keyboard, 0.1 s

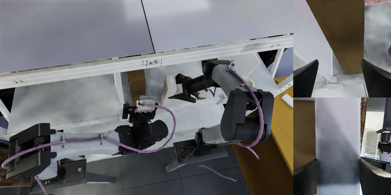R 107 666 365, -70 71 3, 5 9 -99, 62. L -42 638 294, -13 11 99, 98 19 10, 74. Camera 808, 0 90 44, 100 0 0

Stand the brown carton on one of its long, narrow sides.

R> a5 f1 w1 x40 L> a9 f5 s5 k1 l1 x1
